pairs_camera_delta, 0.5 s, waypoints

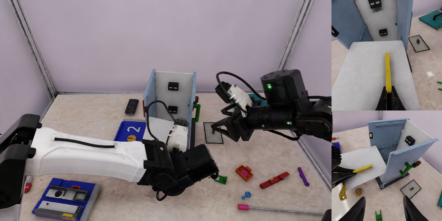R 154 24 594, -64 6 77, 57 -63 53, 59. L 21 114 632, 3 -21 98, 98 22 1, 8. Camera 664, 0 -76 -65

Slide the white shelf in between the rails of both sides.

R: position x=+0 y=+0 z=+0 rotation rx=+0.1 ry=+0.0 rz=+0.1 grip=+1 | L: position x=-1 y=+4 z=+6 rotation rx=-2.2 ry=+6.7 rz=-7.1 grip=-8
